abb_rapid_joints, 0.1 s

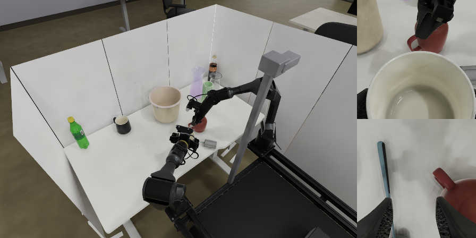R joints 43 98 -67 -6 41 13, 293 -32 144, 29 25 -92, 58 -81 -3, 40. L joints -48 55 -19 24 3 -17, 190 100 189, 55 -62 -56, -78 -63 -7, 87. Camera -351 527 1049, 57 -39 -72, -57 -82 0
T_ROB_R: MoveAbsJ [43.3,97.6,-66.9,-5.8,40.6,12.9], vmax, fine, tool0;
T_ROB_R: g_MoveTo 40.0;
T_ROB_L: MoveAbsJ [-48.4,54.6,-19.2,24.3,2.6,-17.4], vmax, fine, tool0;
T_ROB_L: g_MoveTo 86.8;

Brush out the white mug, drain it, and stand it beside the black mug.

T_ROB_R: MoveAbsJ [45.6,107.9,-78.2,-5.6,49.9,12.4], vmax, fine, tool0;
T_ROB_R: g_MoveTo 39.6;
T_ROB_L: MoveAbsJ [-49.6,46.5,-14.3,24.1,1.9,-17.5], vmax, fine, tool0;
T_ROB_L: g_MoveTo 46.0;
